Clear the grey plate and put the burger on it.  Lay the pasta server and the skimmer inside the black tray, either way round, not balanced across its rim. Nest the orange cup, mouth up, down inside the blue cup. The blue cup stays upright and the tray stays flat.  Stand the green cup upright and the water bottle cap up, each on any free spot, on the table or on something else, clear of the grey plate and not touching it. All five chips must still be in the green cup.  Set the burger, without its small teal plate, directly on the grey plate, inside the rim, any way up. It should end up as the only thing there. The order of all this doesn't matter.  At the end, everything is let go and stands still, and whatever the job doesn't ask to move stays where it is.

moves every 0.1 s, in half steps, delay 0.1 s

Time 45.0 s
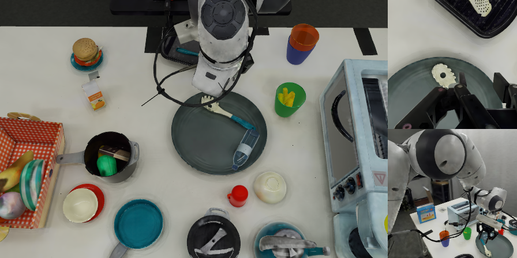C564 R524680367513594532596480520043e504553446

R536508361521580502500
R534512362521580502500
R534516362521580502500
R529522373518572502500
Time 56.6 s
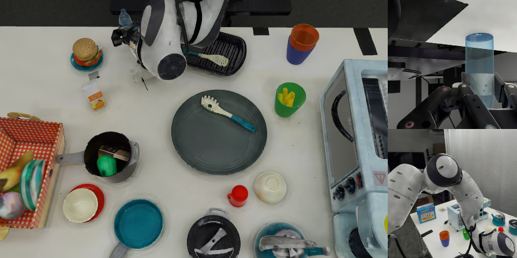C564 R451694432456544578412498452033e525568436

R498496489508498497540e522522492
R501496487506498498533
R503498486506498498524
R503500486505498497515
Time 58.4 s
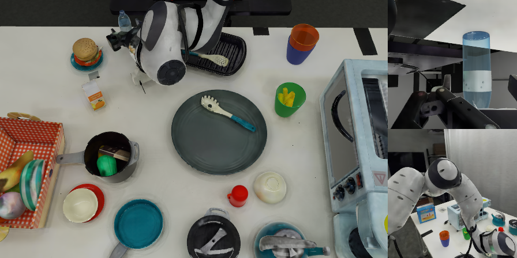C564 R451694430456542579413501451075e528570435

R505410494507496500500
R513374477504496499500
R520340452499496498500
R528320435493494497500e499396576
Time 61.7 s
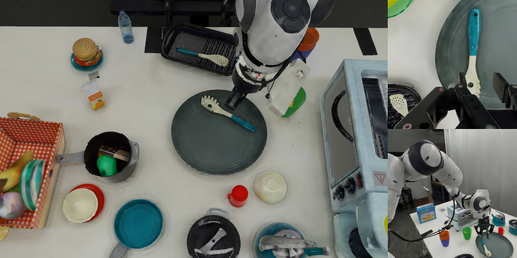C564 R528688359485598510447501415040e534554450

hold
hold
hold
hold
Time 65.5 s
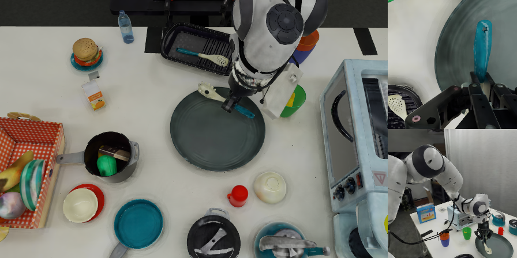C564 R527693363484598513449503414013e535556448

R508480483492502498490
R505490482493502500490
R504492485494502499490
R503492483494502499490
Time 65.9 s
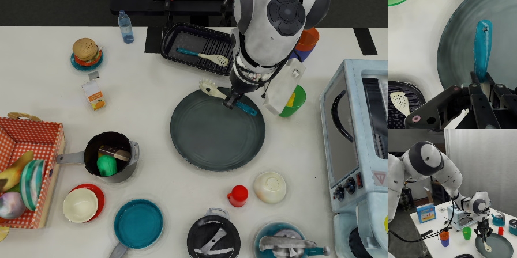C564 R527691363485598512449503414013e535554450

R503492483493502500490
R503492483493502500490
R503492483493502500490
R504494488
R502496492
R501498497
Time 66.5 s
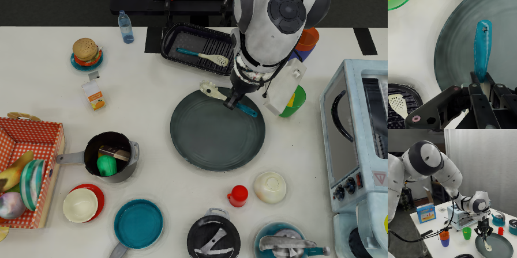C564 R528690361485598509448500414013e534554450

hold
hold
hold
hold
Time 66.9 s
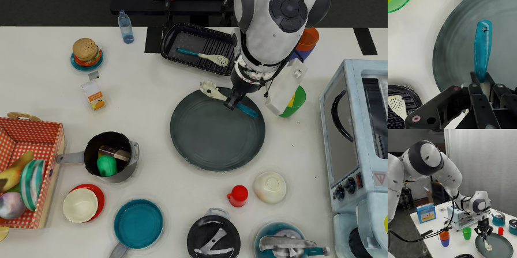C564 R528690360485598509448500415013e534554450

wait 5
R492496513500494500490
R487492526498488501490
R477482572498484501490
R472472614500482500490
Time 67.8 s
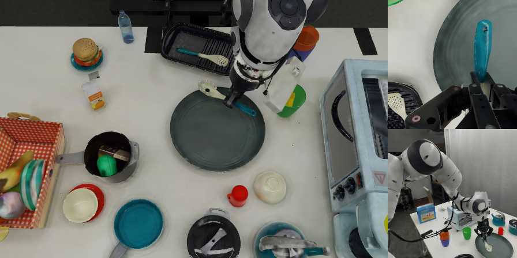C564 R526690363483598508450498413013e533551453

R470460654501482497490
R467450678501484497490
R467444692499484496490
R468444697499484496490
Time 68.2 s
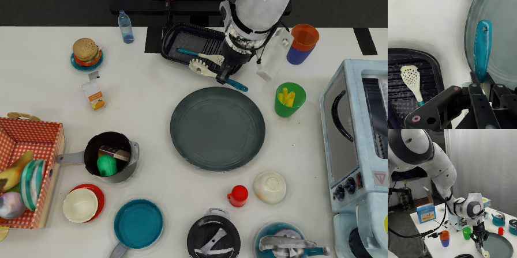C564 R520686384481598507458498409013e526541464

R471458697500484493490
R472474696499484491490
R482524661499488488490
R490570626501494487490
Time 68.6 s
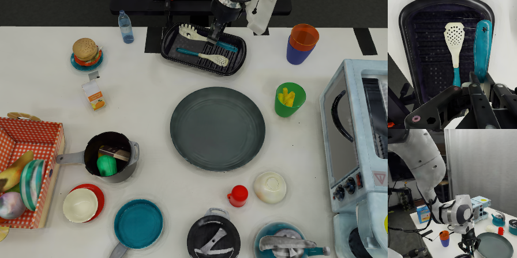C564 R515683411481598505467498406013e515531479

R495596564499498491490
R490608510496500498490
R481604479
R474600469500498507490
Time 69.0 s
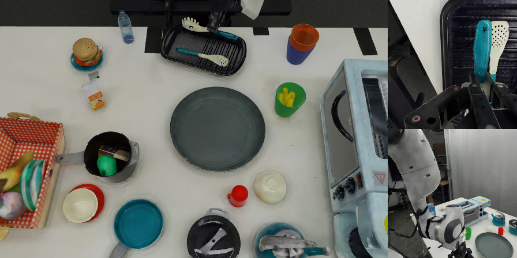C564 R518694421489599502467499406013e516532477

R469582473502498511490
R471564472503498508490
R474542472502498506490
R476526473
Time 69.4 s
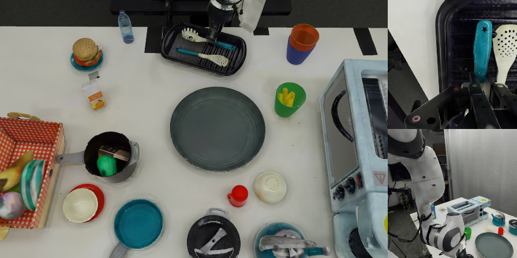C564 R517704421486599503467499405013e524538467

R477518484503498505490
R476514497506498505490
R478514496506498505514
R478512496506498505514
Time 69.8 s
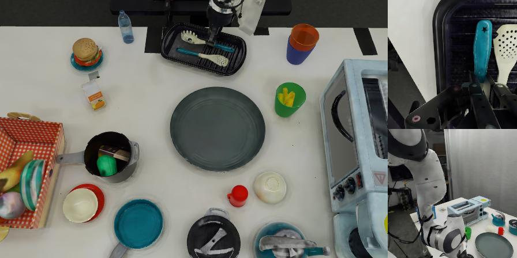C564 R516705421486599504468499405013e525539465

R479512495506498505513
R480510492506498505505
R480510492506500505500
R480510492505500504500
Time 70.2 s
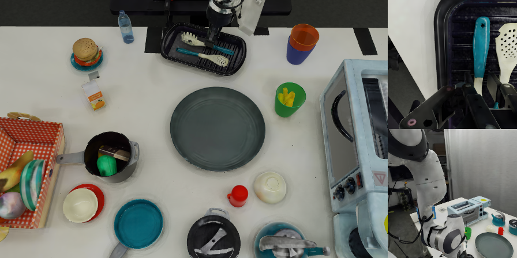C564 R516705422486599504468500405026e525539465

R482508488
R485506489
R489504491
R494502495
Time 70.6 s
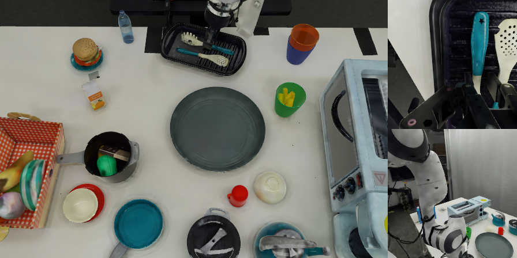C564 R514706420484599506468501405026e526540464

hold
hold
hold
hold
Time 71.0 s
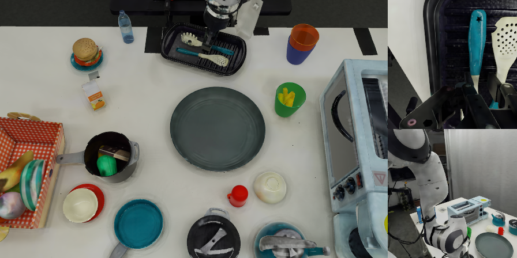C564 R513706420484598506468501405026e526540463

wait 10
R498482511501500502500
R496466522505498504500
R482420520505500504500
R477378513502502503500
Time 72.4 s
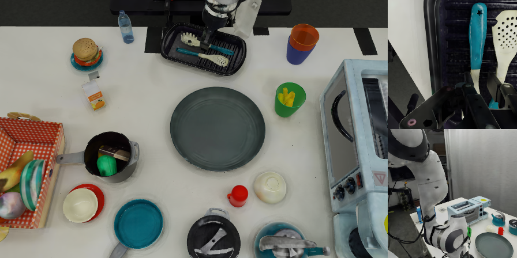C564 R511704421482598508469502405026e522538468

R442358494498514501510
R413352482494522499510
R377382483495526496516
R351412481498526497509
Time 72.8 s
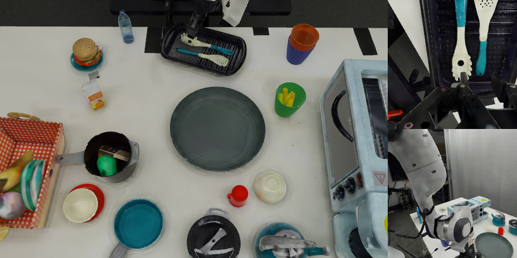C564 R498685419480597510462502407038e508530483

R338440483499532498516
R331456480501536502509
R326464477503536505516
R324466470503534508509
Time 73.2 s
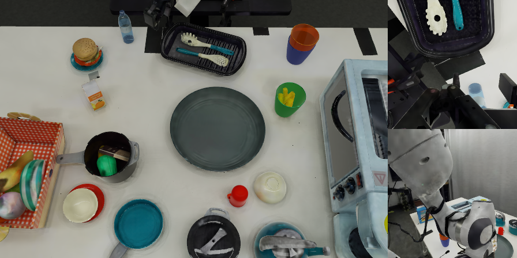C564 R474677419486598513445503416057e496529491

R316468466504532509516
R308470465506530513509
R304482462507528514517
R303492461510526518509
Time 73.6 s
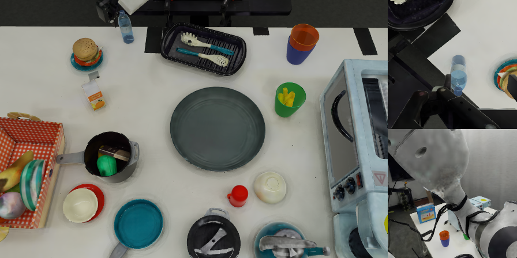C564 R450672416492599514431505428075e498531485

R320516457508520522512e554564324
R339540450509514523505e533576326
R387554456508506522500
R425560462507502517500
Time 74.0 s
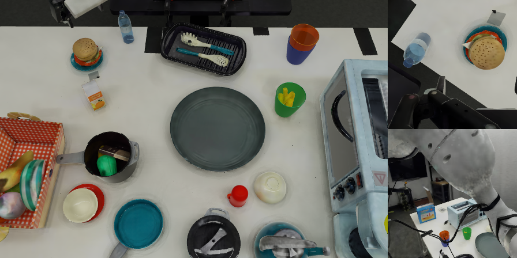C564 R428673413489598515423501436088e503535469

R459550480509498513500
R480536492511498509500
R486520490507498507500
R488512486503498505500
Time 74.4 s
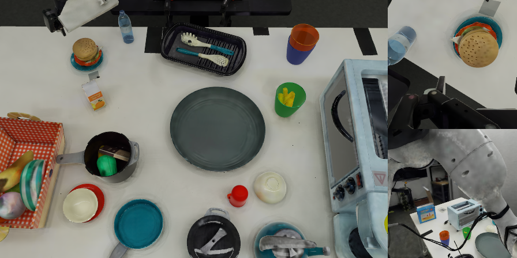C564 R425679414486597520423502437088e503540461

R488506482502498506500
R489506481
R489506481502498506500
R489506481502498506500
R489506484
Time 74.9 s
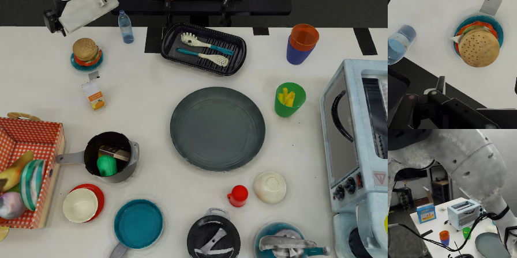C564 R424679413486597520423502436088e504541459

R492506488
R494506495
R496504498
hold
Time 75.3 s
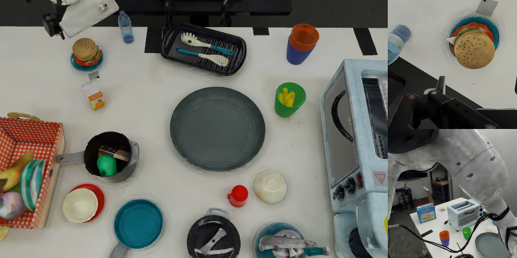C564 R423680411484596521424501435088e504542457

hold
hold
R502496499
R503496501
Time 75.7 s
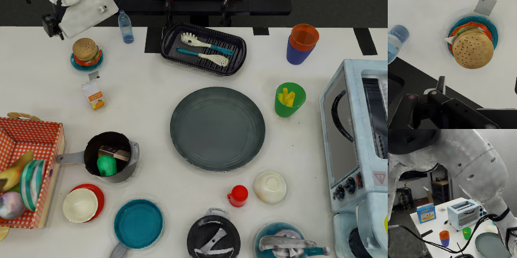C564 R423680411483596521423500436088e504543457

R503496501
R503498501
R503498501
R503498501
R499510491494500499500
R496522481493498500500
R496556483493498500500
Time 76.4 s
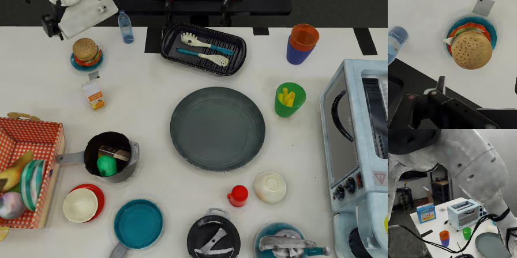C564 R423680410483597519422499437088e504543456

R494588492
R492602503
R490606510507494503500
R487586509507494503500
